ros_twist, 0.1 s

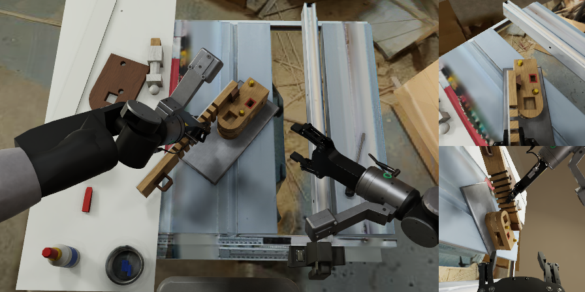R 439 -113 154, 61 70 -37, 42 10 90, 69. L 509 76 83, 41 -33 -85, -62 -78 0, 17. Camera 172 32 909, 33 0 -95, 1 -100 0

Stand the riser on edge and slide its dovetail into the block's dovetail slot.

right_twist: {linear: {x: 0.000, y: 0.000, z: 0.000}, angular: {x: 0.00, y: 0.00, z: 0.00}}
right_gripper: {position: 0.070}
left_twist: {linear: {x: -0.001, y: -0.001, z: -0.042}, angular: {x: 0.00, y: 0.00, z: 0.00}}
left_gripper: {position: 0.000}
